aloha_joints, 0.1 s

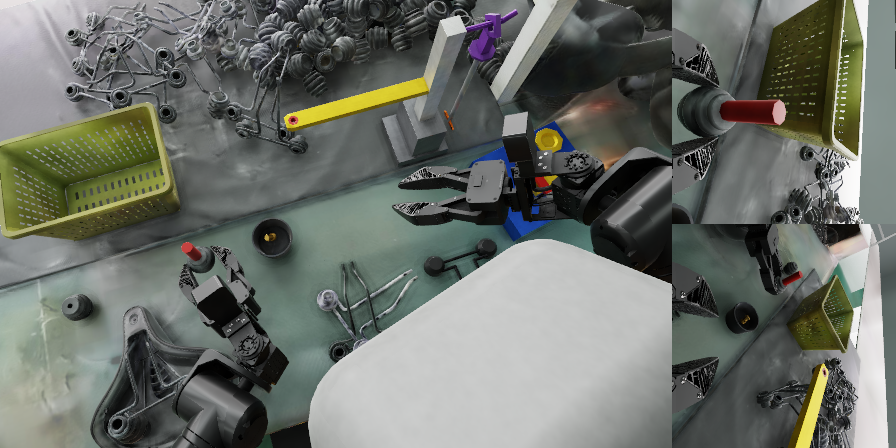R joints 15 -37 -5 -137 -33 53 40, 361 -118 210, 39 77 -51, 79 -56 -25, 40. L joints 11 39 -41 -114 41 -3 65, 395 244 84, 84 32 -44, 34 -94 -3, 49. Camera 152 58 894, 27 -9 -96, -30 -95 0
[0.194, 0.687, -0.716, -1.991, 0.715, -0.059, 1.142, 0.53, 0.265, -0.647, -0.094, -2.385, -0.568, 0.924, 0.690, 0.43]

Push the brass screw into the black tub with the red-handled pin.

[0.199, 0.585, -0.719, -1.792, 0.634, -0.192, 1.106, 0.08, 0.383, -0.600, -0.235, -2.428, -0.589, 0.953, 0.681, 0.44]
